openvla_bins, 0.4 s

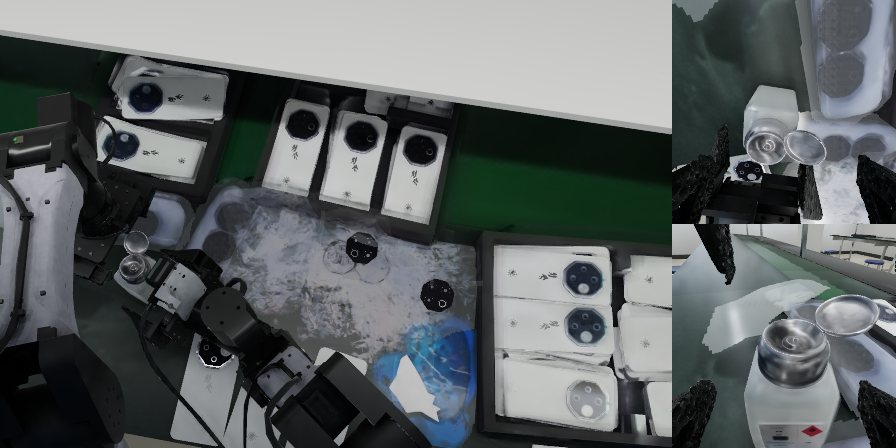R -267 84 915, -85 -38 36, 49 -81 30, 94. L -288 26 859, 0 38 93, 38 -86 35, 94. Camera 951, 0 -37 -93

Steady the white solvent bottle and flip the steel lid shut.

123 126 130 129 129 127 255 128 128 128 128 128 128 255
